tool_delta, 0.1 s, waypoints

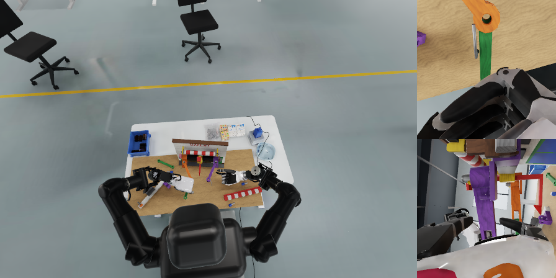R 54 1106 388, -94 -19 27, -18 98 8, 34, tips -25 117 190, -27 170 196, -32 130 140, -50 131 137, -69 135 136. L -132 1141 272, -4 99 -13, 97 1 -25, 21, tips 25 125 189, 26 168 194, 33 132 138, 50 134 137, 68 137 134. Camera 1314, 0 87 49, 100 0 0

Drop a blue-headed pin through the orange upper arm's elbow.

R500500500500501500505t500501500i500499500 L498482496494504463507t500502499i500500500
